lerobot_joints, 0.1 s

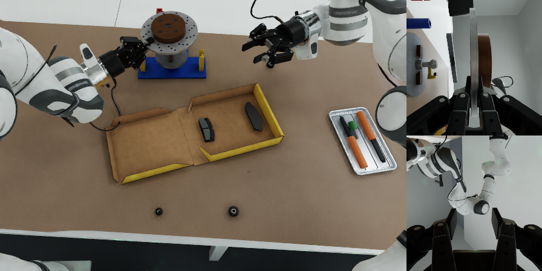R joints -10 49 18 -69 64 66 62, 577 -120 258, -58 82 0, -82 -58 1, 49. L joints -13 24 5 -122 -132 105 64, 687 178 169, 62 -78 11, -7 9 99, 10. Camera -9 7 837, 49 -1 -87, 4 -100 4
{"right_j1.pos": -9.9, "right_j2.pos": 48.8, "right_j3.pos": 18.1, "right_j4.pos": -68.7, "right_j5.pos": 63.6, "right_j6.pos": 66.3, "right_j7.pos": 61.7, "right_grip.pos": 56, "left_j1.pos": -12.7, "left_j2.pos": 24.3, "left_j3.pos": 5.2, "left_j4.pos": -121.7, "left_j5.pos": -131.5, "left_j6.pos": 104.6, "left_j7.pos": 63.7, "left_grip.pos": 11}

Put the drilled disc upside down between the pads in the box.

{"right_j1.pos": -9.9, "right_j2.pos": 48.8, "right_j3.pos": 18.1, "right_j4.pos": -68.7, "right_j5.pos": 63.6, "right_j6.pos": 66.3, "right_j7.pos": 61.6, "right_grip.pos": 57, "left_j1.pos": -15.3, "left_j2.pos": 16.9, "left_j3.pos": 5.3, "left_j4.pos": -124.2, "left_j5.pos": -126.7, "left_j6.pos": 114.9, "left_j7.pos": 59.5, "left_grip.pos": 1}
